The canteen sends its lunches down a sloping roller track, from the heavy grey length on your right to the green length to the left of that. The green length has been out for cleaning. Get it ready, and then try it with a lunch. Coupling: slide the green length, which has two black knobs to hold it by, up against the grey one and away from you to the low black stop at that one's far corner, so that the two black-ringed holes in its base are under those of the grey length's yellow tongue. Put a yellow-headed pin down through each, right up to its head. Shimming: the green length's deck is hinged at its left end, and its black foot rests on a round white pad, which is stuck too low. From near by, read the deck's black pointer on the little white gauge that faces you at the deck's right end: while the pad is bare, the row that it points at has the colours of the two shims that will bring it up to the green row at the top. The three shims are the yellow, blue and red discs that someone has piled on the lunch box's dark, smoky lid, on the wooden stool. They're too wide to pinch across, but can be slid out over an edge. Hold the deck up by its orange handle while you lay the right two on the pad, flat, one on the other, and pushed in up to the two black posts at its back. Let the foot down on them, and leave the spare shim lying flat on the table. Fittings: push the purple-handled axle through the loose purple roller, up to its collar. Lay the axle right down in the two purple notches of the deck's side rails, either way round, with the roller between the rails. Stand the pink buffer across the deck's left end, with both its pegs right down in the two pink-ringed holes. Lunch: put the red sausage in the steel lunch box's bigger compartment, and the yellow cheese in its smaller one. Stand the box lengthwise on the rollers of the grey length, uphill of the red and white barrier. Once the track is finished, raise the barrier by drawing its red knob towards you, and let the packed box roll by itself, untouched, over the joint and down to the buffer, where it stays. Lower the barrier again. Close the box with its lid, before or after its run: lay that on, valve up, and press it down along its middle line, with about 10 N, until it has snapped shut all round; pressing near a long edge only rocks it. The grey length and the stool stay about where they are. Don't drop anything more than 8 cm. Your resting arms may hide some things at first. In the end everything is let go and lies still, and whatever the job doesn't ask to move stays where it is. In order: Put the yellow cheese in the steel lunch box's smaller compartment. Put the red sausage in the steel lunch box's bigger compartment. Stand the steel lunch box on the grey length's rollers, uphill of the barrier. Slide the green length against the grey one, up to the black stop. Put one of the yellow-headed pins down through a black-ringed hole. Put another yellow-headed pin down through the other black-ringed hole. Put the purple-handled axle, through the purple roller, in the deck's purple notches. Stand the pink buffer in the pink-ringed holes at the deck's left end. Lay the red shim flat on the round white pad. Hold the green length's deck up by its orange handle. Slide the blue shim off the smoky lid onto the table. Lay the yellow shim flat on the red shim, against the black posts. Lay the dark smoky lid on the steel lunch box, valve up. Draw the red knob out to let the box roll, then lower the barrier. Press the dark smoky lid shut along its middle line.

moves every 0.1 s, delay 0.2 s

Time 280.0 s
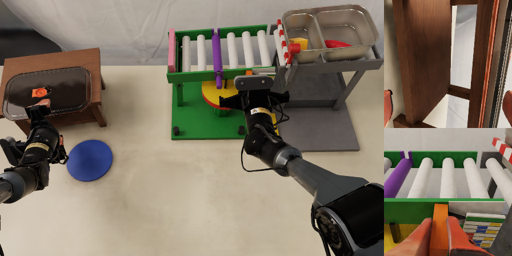C559 R538665380498524597600492504015 L406684362483542589494409542104

R502505501499502503490 L503486489496500499500
R502505501499501503490 L504482476496500499500
R502505501499501503490 L505479465
R502505501499501503490 L503480470507503503500
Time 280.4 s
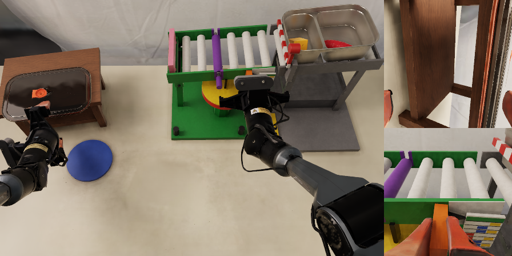C559 R538665380498524597600492504015 L407684359484546587493411546104

R502505501499501503490 L500481481515505506500
R502505501499502503490 L496481493522508506500
R502505501499502503490 L494477500526509505500
R502505501499501503490 L494478502528510501500
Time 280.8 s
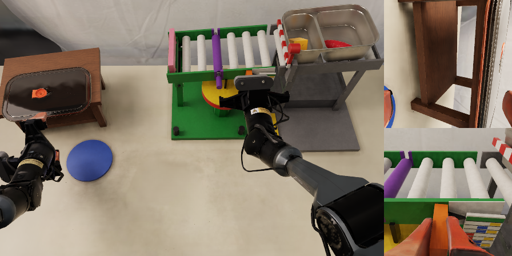C559 R538665380498524597600492504015 L407681349485542589497409542103

R502505501499501503490 L495479502528511498500
R502505501499502503490 L498482504520508498460
R502505501499502503490 L501485505512505499460
R502505501499501503490 L500489506506502500460
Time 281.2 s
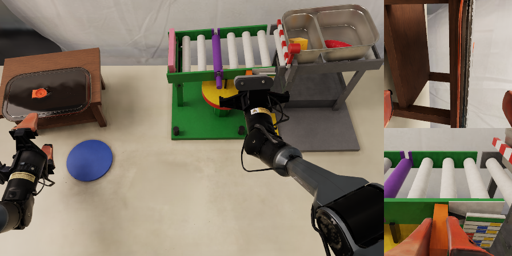C559 R538665380498524597600492504015 L404677349493518598501402518096

R502505501499501503490 L499490508505501500460
R502505501499501503490 L499490507505501500462
R502505501499502503490 L499490505504501500478
R502505501499502503490 L500490504504501500493
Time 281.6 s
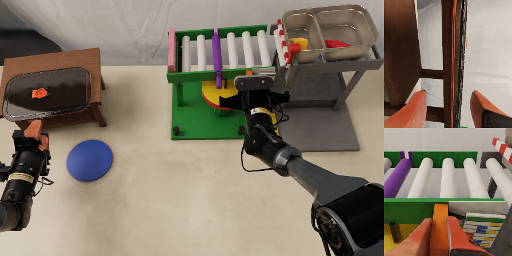C559 R538665380498524597600492504015 L405676350496513599501401513034

R502505501499501503490 L500490504504500501500
R502505501499501503490 L499490503504500501500
R502505501499502503490 L500490503504501501500
R502505501499502503490 L499491503504500501500
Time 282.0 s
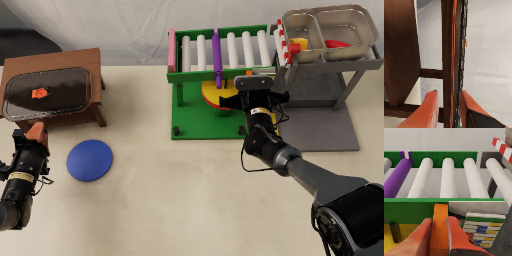C559 R538665380498524597600492504015 L405676350496513599500401513020

R502505501499501503490 L500493502
R502505501499501503490 L499496501
R502505501499502503490
R502505501499502503490
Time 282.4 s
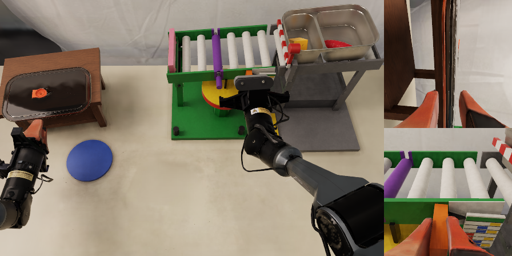C559 R538665380498524597600492504015 L405674351497510599501401510020

R502505501499501503490
R502505501499501503490
R502505501499502503522 L500501509
R502505501499502503522 L501501518
R502498484499502504516 L500502515
R503480467502503507500 L501504507
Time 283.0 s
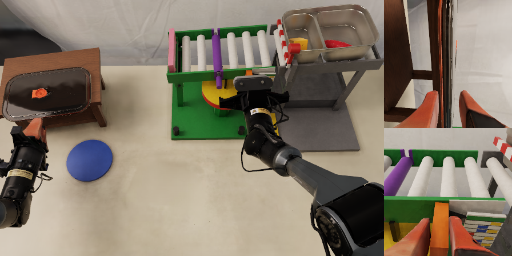C559 R537669380498527596599489506034 L404673354496508600502400508020

R509467455500499511508 L500506501
R515459452498495515508 L500506500
R526455465494494519505 L500506500
R534453478491494520500 L500506500
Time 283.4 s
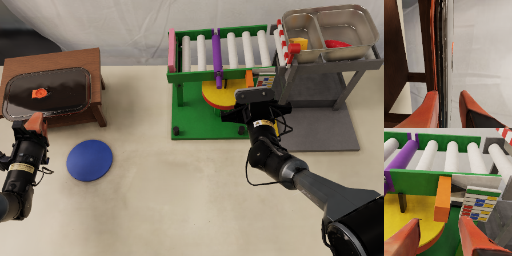C559 R539667369494531595599490509041 L404673356496507600502400507020

R537450494488498515500 L500504500
R538446504486500511500 L501502500
R534445516485505504500
R531447522485508500500
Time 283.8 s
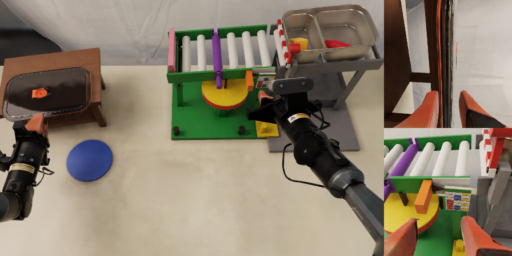C559 R549656364482543588598506518043 L404674356496509600501400509020

R525457530486513498500
R520466534487515496500
R511477523492512500500
R504484509498508503500
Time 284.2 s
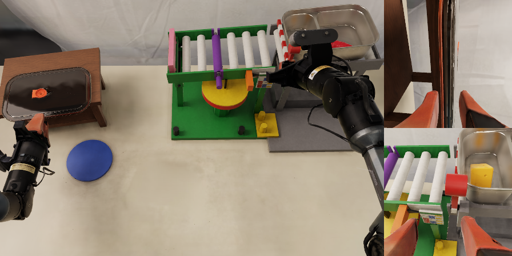C559 R559642373490560580599501512043 L404674356496509599501400510020

R497487501502504505500
R494486500504503506500
R494484501504502506500
R494484501505502506500
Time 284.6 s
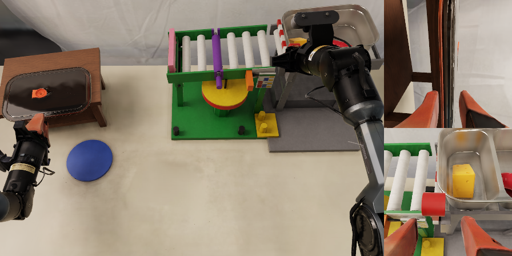C559 R562641377498566575600497505043 L404674356496509599501400510020

R496486500504502505500
R496491500503501504500
R496491500503500503500
R498492500
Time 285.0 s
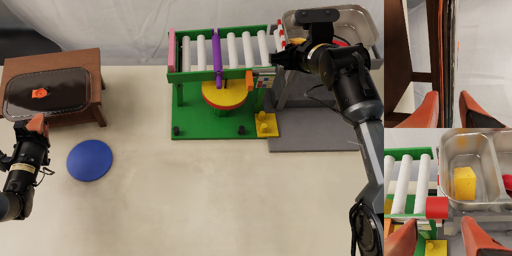C559 R561640377498565576600500503043 L404674356496509599501400510020

R498494501
R499497501
hold
hold
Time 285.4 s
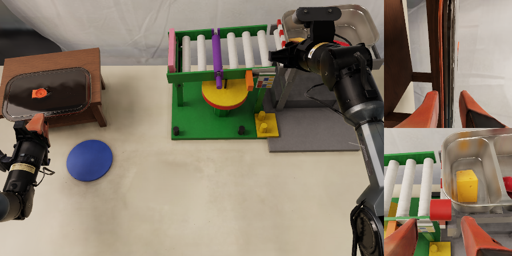C559 R560638377496564577600502503043 L404674356496509599501400510020

hold
hold
R501507509500500500491 L500500501
R501514518500501500491 L500499502500499500500
R501517521500501500493 L500499502
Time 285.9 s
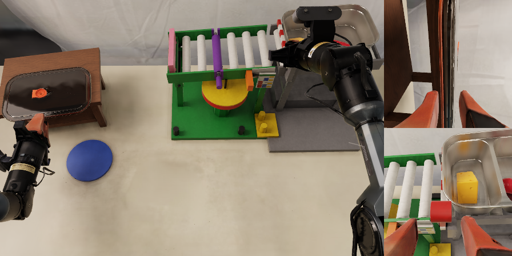C559 R560637377496563578600502503042 L404674356496509599501400510020

R501520520
R501515513 L499495502
R502508507 L499492502
R502504503499500499489 L499491505
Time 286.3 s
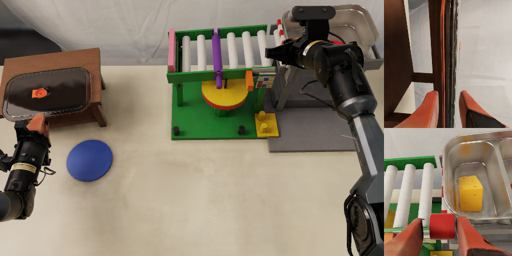C559 R560642383496563578600503503033 L405675356495510599501401510020

R502503503499500499489 L500493508
R502504502499500499472 L500492506
R501505502499500499477 L500491503
R500505502499500500479 L500493501
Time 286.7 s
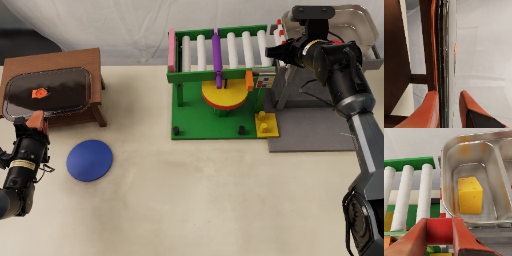C559 R560642384496562578600503502023 L404673357495510599502401510020

R500504501499500500479 L500494501
R500508490499500499479 L500496502501500499489
R500512479 L501496502501500499489
R501520471 L501495502501500500486
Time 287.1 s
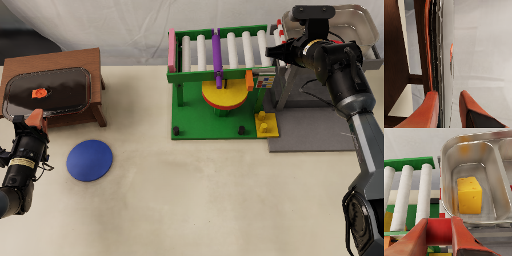C559 R560642384496562578600503502022 L404672357495511599502401511017

R501526466497500500490 L500495501501500500492
R501534465495501500490 L500496501501500500495
R501539469495501500490 L500496501501500500495
R501543476495501500490 L500497501501500500495
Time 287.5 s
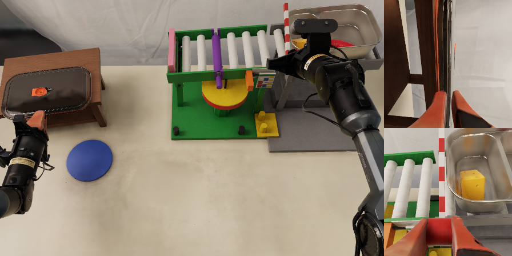C559 R560644376496559580600503503022 L404672358495511599501401511006

R501544481496501500490 L500497500
R501530487 L500497500
R502515490 L500498500
R502508490497501500490
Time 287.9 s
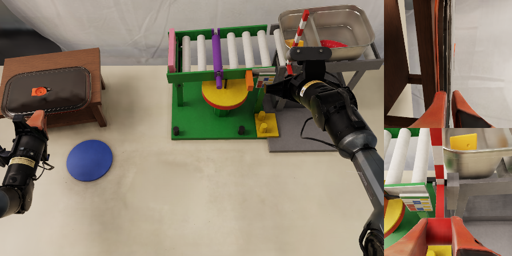C559 R561656370496561579600502503022 L404672358495511599501401511005

R502509490496501500490
R502509490496501500490
R502509490496501500490
R501508490496501500490
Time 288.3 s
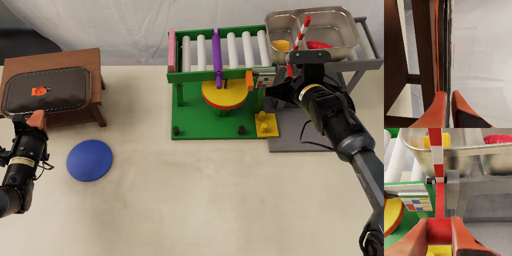C559 R561656370496560580600502503022 L404671358495511599501401511005

R501508490496501500490
R502508491495501500490
R502508491495501500490
R502508490495501500490
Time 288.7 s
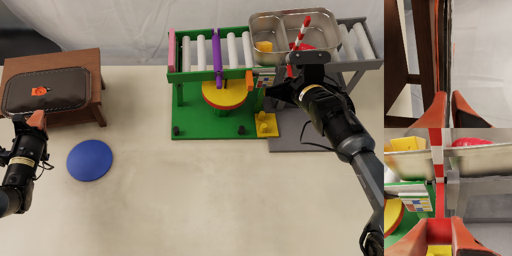C559 R561656370496560580600502503022 L404671358495511599501401511005

R501508491496501500490
R502508491496501500490
R502508490495501500490
R501508490495501500490
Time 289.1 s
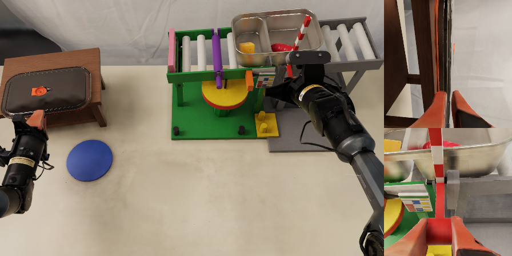C559 R561656370496560580600502503022 L404671358495511599501401511005

R502509490495501500490
R502508491495501500490
R501508490495501500490
R502508490495501500490
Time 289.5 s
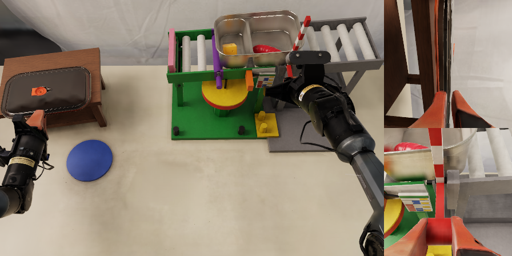C559 R561656370496560580600502503022 L404671358495511599501401511005

R502508491496501500490
R501508491496501500490
R502508490495501500490
R502508490495501500490
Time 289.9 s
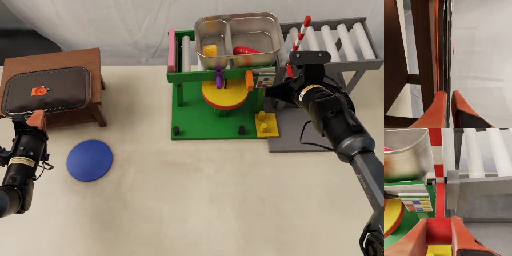C559 R561656370496560580600502503022 L404671358495510599501401511005

R501508490495501500490
R502508491495501500490
R502508491495501500490
R501508491496501500490
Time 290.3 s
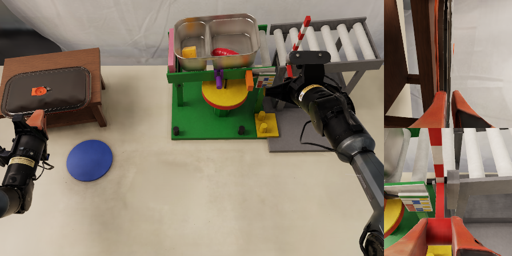C559 R561656370496560580600502503022 L404671358495510599501401510005

R502508491496501500490
R502508490495501500490
R501508490495501500490
R502508490495501500490
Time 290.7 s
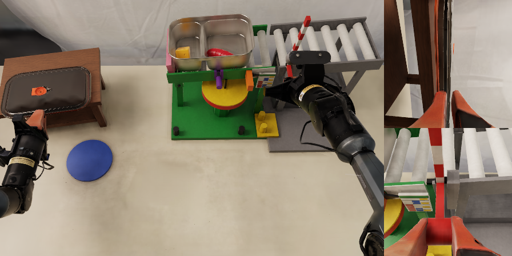C559 R561656370496560580600502503022 L404671358495510599501401510005

R501508491495501500490
R501508491495501500490 L500485500503498503496
R502508491495501500490 L500470499507495506496
R501508491496501500490 L501450495511492509496
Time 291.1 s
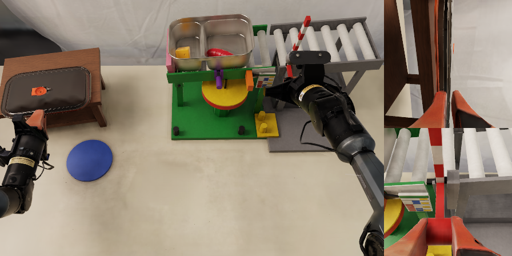C559 R561656370496560580600502503022 L404671358495510599501401510005

R501508491496501500490 L501437492513490511496
R501508491495501500490 L519442494511492510496
R502508490495501500490 L537451498509496508496
R502508490495501500490 L555469504504501505496
